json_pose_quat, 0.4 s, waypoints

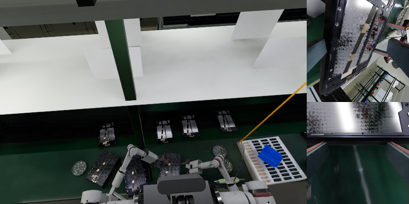R 286 -121 57, 14 58 -80, 97 -24 0, 78. L 323 7 91, -23 -73 -64, 13 -68 72, 78. Camera -70 75 1355, 63 -2 -78, -6 -100 -3
{"right": {"position": [0.286, -0.121, 0.057], "rotation": [0.196, -0.748, -0.583, -0.249], "gripper": 0.078}, "left": {"position": [0.323, 0.007, 0.091], "rotation": [0.402, 0.906, 0.013, -0.134], "gripper": 0.078}}

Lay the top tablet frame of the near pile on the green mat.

{"right": {"position": [0.289, -0.143, 0.054], "rotation": [0.183, -0.753, -0.588, -0.232]}, "left": {"position": [0.323, -0.018, 0.088], "rotation": [0.405, 0.906, 0.011, -0.124]}}
